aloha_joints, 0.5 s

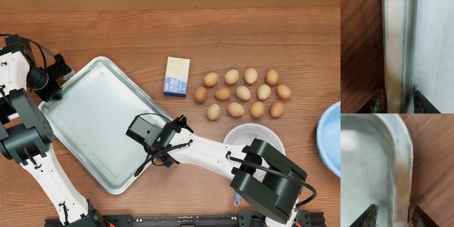R joints 58 112 71 -39 8 103, 227 63 27, 21 8 -98, -70 -68 -20, 30. L joints 23 135 108 -64 5 69, 417 411 21, 1 -9 -100, -72 -69 5, 30. Camera 27 33 898, 34 0 -94, -3 -100 -1
[0.396, 2.353, 1.880, -1.120, 0.080, 1.200, 0.31, 1.007, 1.958, 1.239, -0.675, 0.133, 1.799, 0.31]

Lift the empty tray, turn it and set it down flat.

[0.393, 2.350, 1.879, -1.116, 0.085, 1.198, 0.03, 1.006, 1.958, 1.225, -0.669, 0.132, 1.797, 0.01]
